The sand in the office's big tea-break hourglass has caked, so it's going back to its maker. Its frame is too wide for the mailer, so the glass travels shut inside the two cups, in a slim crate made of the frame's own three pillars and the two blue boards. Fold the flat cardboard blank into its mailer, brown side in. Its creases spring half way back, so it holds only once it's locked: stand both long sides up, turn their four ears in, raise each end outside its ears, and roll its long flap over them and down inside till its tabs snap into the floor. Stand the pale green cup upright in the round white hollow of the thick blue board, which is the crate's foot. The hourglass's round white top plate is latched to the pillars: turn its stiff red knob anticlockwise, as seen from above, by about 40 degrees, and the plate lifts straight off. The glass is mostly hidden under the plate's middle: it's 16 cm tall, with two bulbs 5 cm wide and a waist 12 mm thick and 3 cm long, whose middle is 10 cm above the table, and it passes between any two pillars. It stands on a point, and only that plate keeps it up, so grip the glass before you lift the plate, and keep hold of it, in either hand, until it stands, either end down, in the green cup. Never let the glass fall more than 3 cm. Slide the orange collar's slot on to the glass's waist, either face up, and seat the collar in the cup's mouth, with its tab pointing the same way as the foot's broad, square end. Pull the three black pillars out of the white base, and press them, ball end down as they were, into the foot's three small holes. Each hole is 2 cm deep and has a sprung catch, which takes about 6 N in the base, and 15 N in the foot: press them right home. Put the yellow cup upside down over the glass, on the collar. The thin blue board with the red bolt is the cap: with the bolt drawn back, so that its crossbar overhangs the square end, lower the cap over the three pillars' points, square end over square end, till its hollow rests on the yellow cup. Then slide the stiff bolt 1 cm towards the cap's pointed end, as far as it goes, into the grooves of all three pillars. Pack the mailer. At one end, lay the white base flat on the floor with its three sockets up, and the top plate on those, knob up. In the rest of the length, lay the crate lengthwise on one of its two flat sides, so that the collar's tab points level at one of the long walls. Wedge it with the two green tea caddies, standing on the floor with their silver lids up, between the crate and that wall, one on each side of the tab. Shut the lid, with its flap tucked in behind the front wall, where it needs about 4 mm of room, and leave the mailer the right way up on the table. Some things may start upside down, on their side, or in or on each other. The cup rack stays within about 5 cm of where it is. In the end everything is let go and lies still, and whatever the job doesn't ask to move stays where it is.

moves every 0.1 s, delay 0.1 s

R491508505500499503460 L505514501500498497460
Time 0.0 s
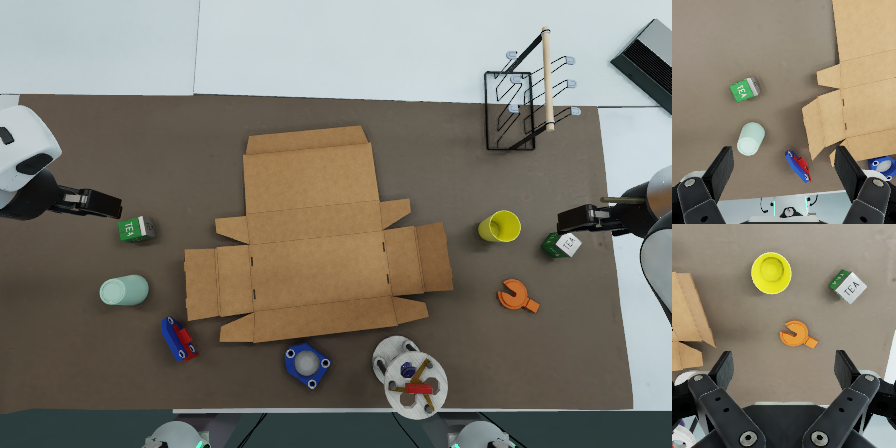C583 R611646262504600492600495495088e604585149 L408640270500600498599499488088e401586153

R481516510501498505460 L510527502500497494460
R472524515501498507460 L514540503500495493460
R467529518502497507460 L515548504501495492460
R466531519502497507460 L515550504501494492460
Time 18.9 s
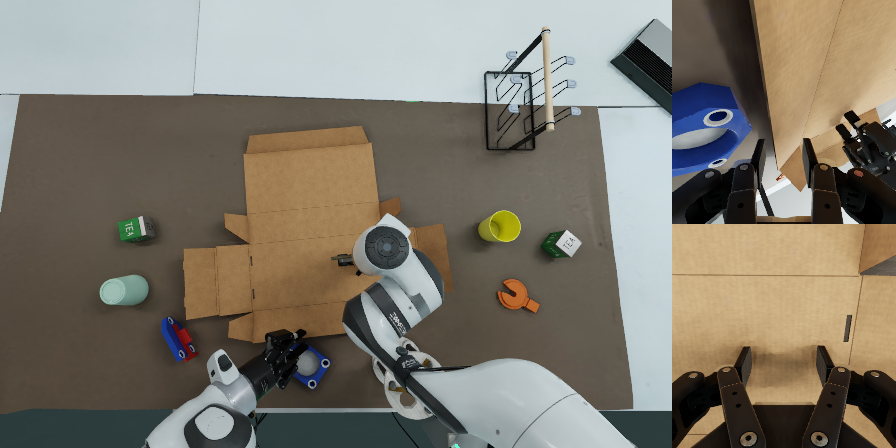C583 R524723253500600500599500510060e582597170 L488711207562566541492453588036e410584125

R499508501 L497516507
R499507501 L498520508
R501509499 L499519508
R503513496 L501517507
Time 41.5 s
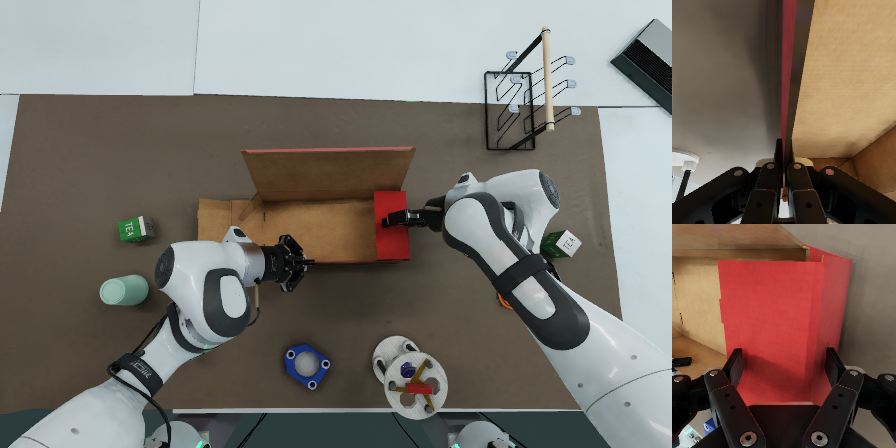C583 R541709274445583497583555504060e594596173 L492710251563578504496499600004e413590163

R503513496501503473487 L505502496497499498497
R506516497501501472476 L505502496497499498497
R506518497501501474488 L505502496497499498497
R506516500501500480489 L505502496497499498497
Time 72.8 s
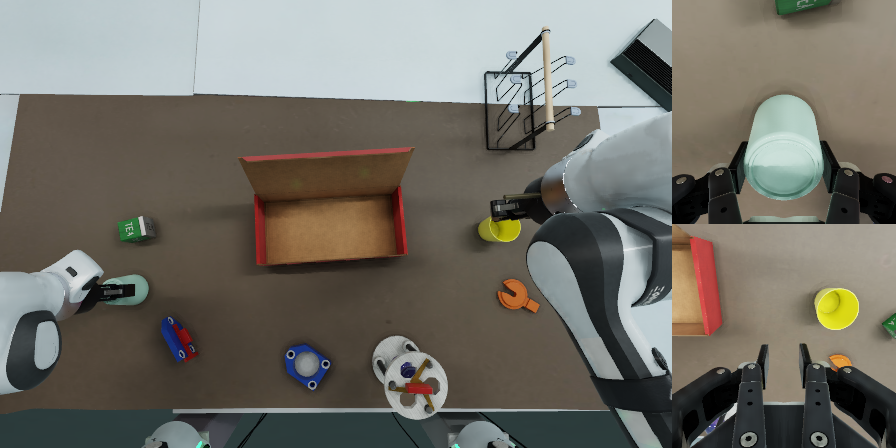C583 R584659271500600500600500507030e599586152 L379710235500600500600500506063e395583134

R487494492493506513540 L501469500
R481490488491508517540 L508457500502502496490
R479486487490508518540 L515448500505504492490
R478484487490507517531 L520447498507505489490
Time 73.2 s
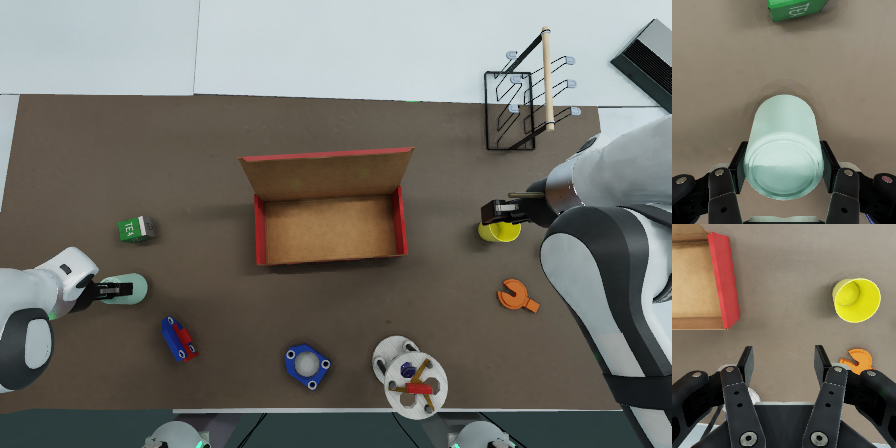C583 R579658268486599494599514500069e600586152 L381703237504600501600496504063e395583130

R477484487490507516518 L526451497507506488490
R476484487491507516505 L532456496507506488490
R475484487491507516500 L535460497507506487490
R475484487490507517500 L537463498507505487490
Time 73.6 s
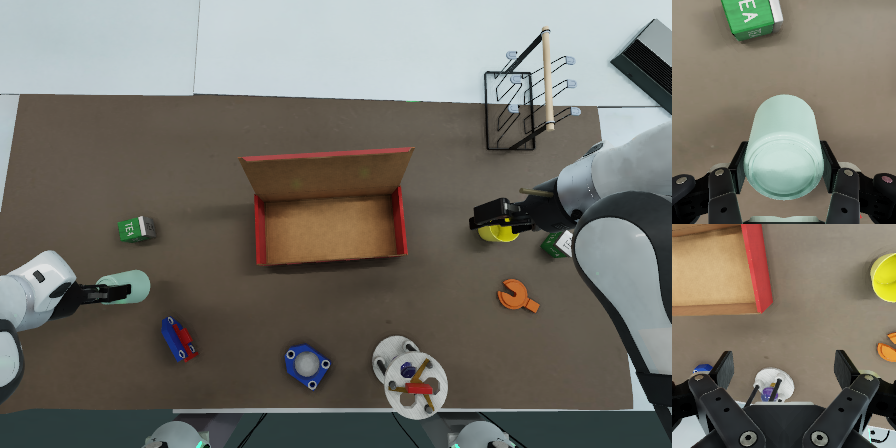C583 R572654264470595489595529492087e601586153 L391690237518598507598482497063e395584121

R476483486490507517500 L537465498507505487490
R476483486490507517500 L537466498507506487490
R476483486491507517500 L538467498507506487490
R475483485491507517500 L538467498507506486490
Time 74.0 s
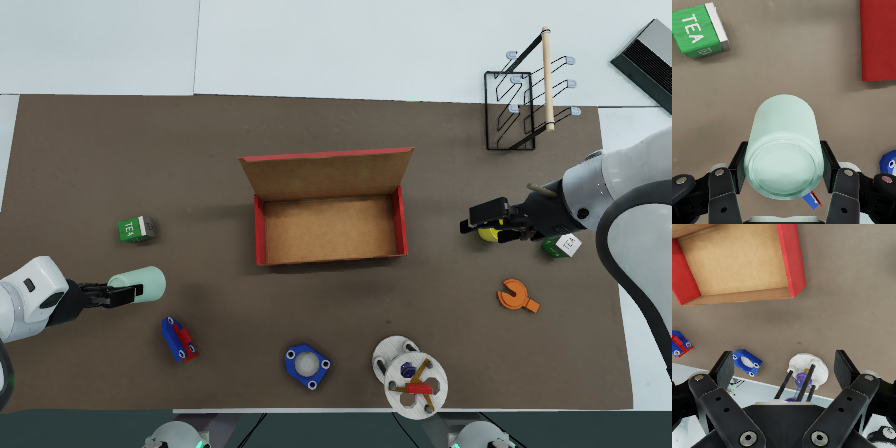C583 R564650260455588484589543482087e601586152 L403681238533594513594469489063e392585115

R475484483491506517500 L538468498507506486490e481507480
R475485482491506517500 L539468498507506486490e479507481
R475484482491506517500 L540469497506506486490
R475484482490506517500 L540469497506505486490
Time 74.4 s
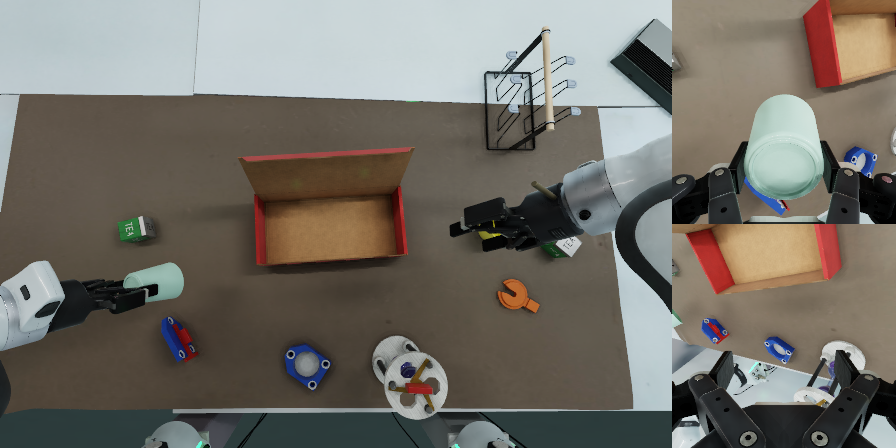C583 R557647257441578481580554473087e602585151 L416673239547587517588456481063e389586112

R475484482490507518500 L540470497507505486490
R475484482491507518500 L540471498507505486490
R476484483491507518500 L539471499507506486490
R475484484491506517500 L539473499508505487490
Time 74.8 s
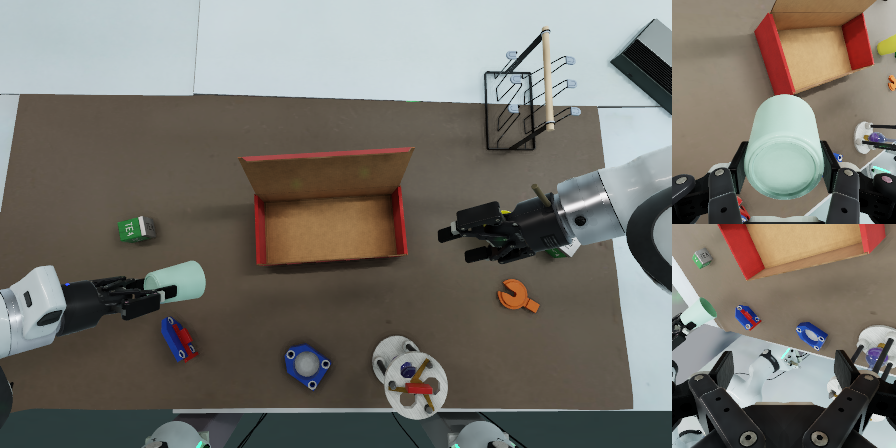C583 R549645253427566479568563463087e603585149 L430665239561577518579445472063e385587111

R475484485492507517500 L539473501508505487490
R474484486492507517500 L540473501508505487490
R473484487492507518500 L540474501507505486490
R472485488492507517500 L540475501507505486490
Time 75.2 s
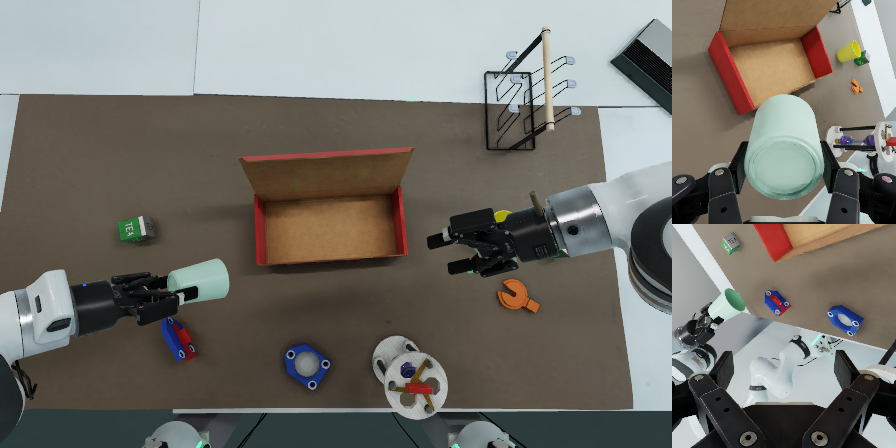C583 R542642249417551479554570453087e603584147 L443658240572566519568436463063e382587112

R470486490492507517500 L539475502507504486490
R469487491492508517500 L539475502508504486490
R468487492493508517500 L540476503507504487490
R469487492493508516500 L540477503507505487490
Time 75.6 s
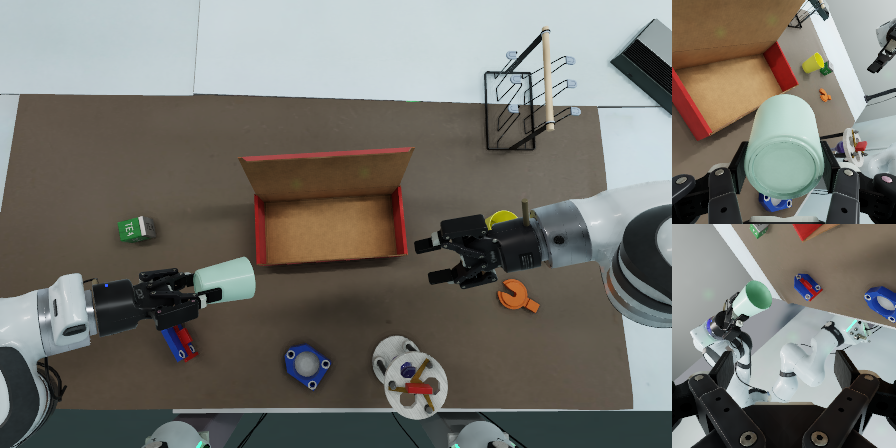C583 R533640247408535482539573444087e603584145 L457651240583553519555430455063e378588115

R471487493493507516500 L540478504507505487490
R473487494493507516500 L541480507507505487490
R475488496494508517500 L541482509506505488490
R479489498494508517500 L542486511506505489490
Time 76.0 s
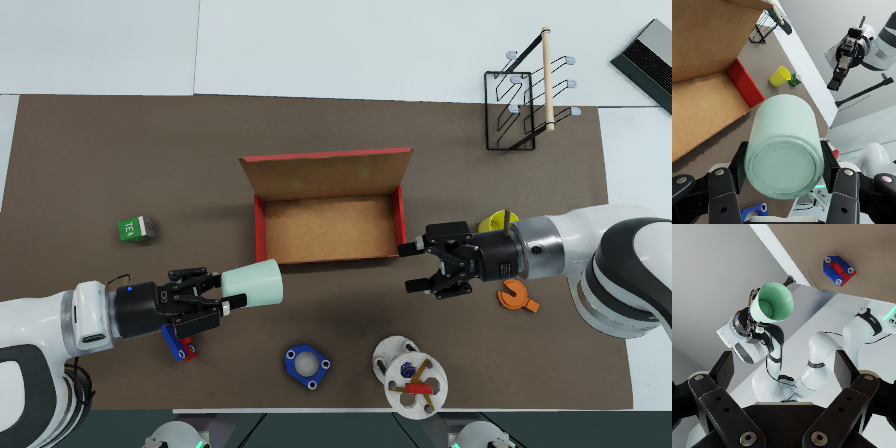C583 R525639245403519486523572435087e603584143 L471643239592536517540426446063e376587119

R482490499495508517500 L544488514506505489490
R485490499496507516500 L544490514506505490490
R490490500498505512500 L532495513504504494490
R494490501500503508500 L529496512504504493490
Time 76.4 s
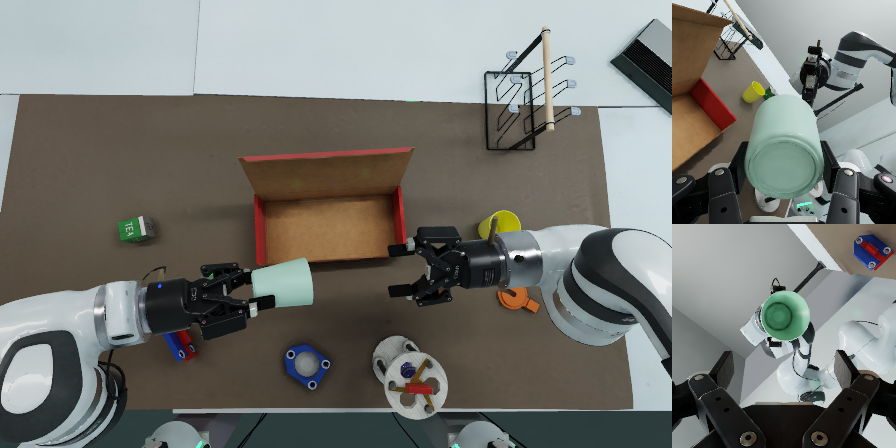C583 R521639244400505492509569428087e603584143 L483639240596524515528426439063e377586126

R496488502502502506500 L525495511504505492490
R497487503503502505500 L524495510504505492490
R497487502504501504500 L522497509503504493490
R497487502504501504500 L518499509502503495490
